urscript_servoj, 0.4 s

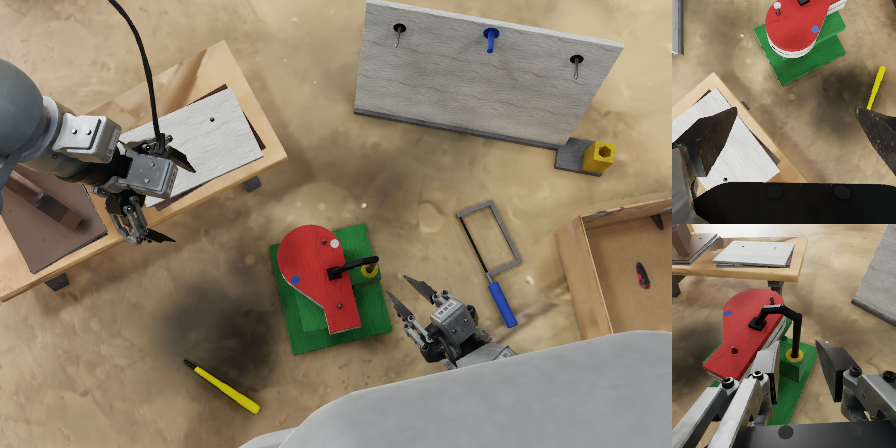R joints -113 62 8 115 3 2 6, 228 -73 210, 76 42 -50, 48 -88 0, 32. L joints 16 -32 28 -94 -5 3 82, 382 193 303, -19 -43 -88, -91 42 0, 95. Camera 112 45 1191, 22 -5 -97, -21 -98 0
servoj([-1.9772, 1.0738, 0.1312, 2.0132, 0.0447, 0.0436, 0.1005]) # right
rq_move(174) # right
servoj([0.2871, -0.5653, 0.4944, -1.6414, -0.0860, 0.0573, 1.4306]) # left
rq_move(16) # left

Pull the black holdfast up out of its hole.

servoj([-1.9436, 1.0867, 0.1234, 1.9835, 0.0556, 0.0458, 0.0885]) # right
rq_move(175) # right
servoj([0.2854, -0.5658, 0.4974, -1.6439, -0.0858, 0.0548, 1.4306]) # left
